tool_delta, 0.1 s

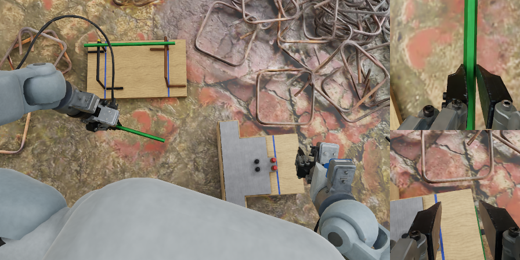R 280 908 119, 3 82 57, 100 0 -5, 33. L -222 1040 205, 38 91 -13, -29 -2 -96, 11. Camera 1174, 0 98 18, 100 0 0

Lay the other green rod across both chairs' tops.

R500500500500500500501 L508443463506500492489
